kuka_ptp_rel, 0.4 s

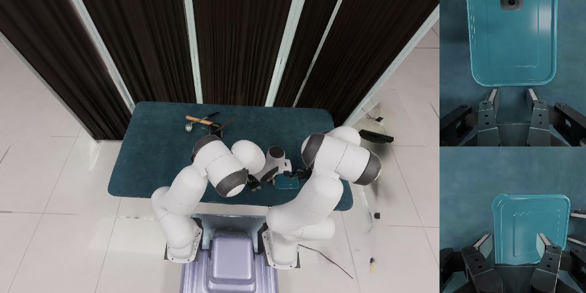R joints -6 11 -22 -152 42 138 64, 319 -366 27, -3 46 -89, -6 89 46, 59. L joints -57 27 1 -128 -11 161 -5, 310 -223 19, 1 -12 -99, -100 -6 0, 38. Camera -193 45 1229, 50 3 -86, 5 -100 -1

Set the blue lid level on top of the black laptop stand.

R: PTP_REL {A1 -0.27, A2 -0.16, A3 0.06, A4 -0.07, A5 0.16, A6 -0.12, A7 -0.27}
R: GRIP(41.7)
